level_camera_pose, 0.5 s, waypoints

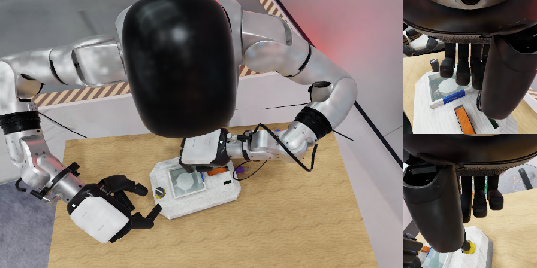R -121 590 88, 57 70 43, 61 -1 -79, 35, tips 4 89 208, -10 172 199, -14 78 131, -32 80 122, -51 87 115. L 1 639 209, 14 94 32, 95 -4 -30, 6, tips -59 -106 196, -68 -153 184, -50 -79 119, -66 -79 108, -83 -84 96. Camera 895, 0 92 40, 100 0 0
R470648272557570543561499421035t500500500i500500500m500500500r500500500l500500500 L500660302514594532595496470006t500500500i500500500m500500500r500500500l500500500

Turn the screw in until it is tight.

R473647278543570557584493445042t500501500i500499500 L501661302516593534596494472004i500499500
